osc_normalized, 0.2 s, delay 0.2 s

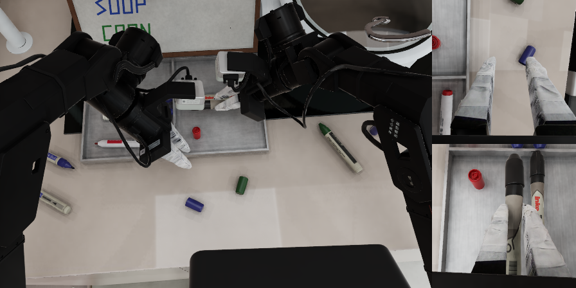R 413 22 63, 0 75 -66, 100 0 1, 16. L 301 85 97, -26 -56 -79, -93 -8 37, 30. Camera 99 39 684, 35 -1 -94, -3 -100 0

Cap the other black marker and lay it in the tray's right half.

[0.003, 0.013, -0.047, -0.003, 0.005, 0.005, 1.00, 0.003, 0.020, -0.005, 0.028, -0.037, -0.053, 0.39]
